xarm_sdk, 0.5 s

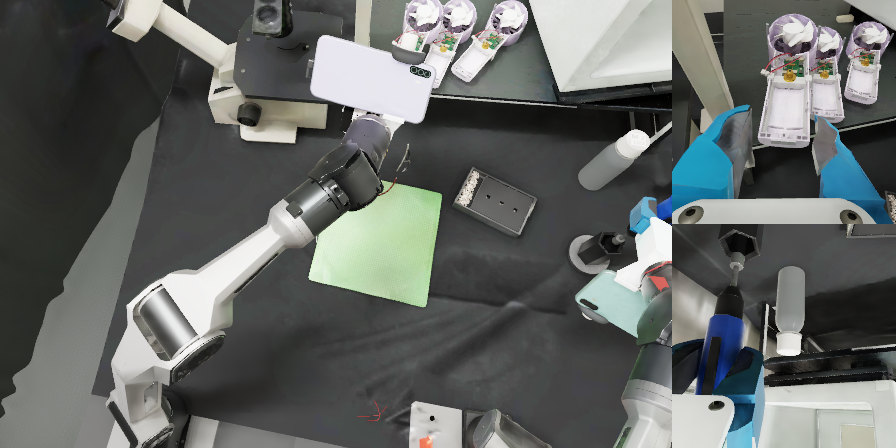R 339 -480 213, 66 -35 -67, 45 89 -2, 31. L 551 -80 216, 84 -24 -48, -26 -97 3, 43. Camera 58 -14 881, 33 2 -94, 7 -100 0
right.set_servo_cartesian([338.6, -479.7, 212.6, -178.2, 47.9, 154.4])
right.set_gripper_position(210)
left.set_servo_cartesian([550.9, -79.7, 215.7, 175.8, -61.4, -11.3])
left.set_gripper_position(286)

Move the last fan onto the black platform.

right.set_servo_cartesian([338.8, -480.1, 212.5, -178.2, 47.9, 154.3])
right.set_gripper_position(0)
left.set_servo_cartesian([586.1, -75.1, 197.6, 179.3, -60.6, -11.9])
left.set_gripper_position(0)
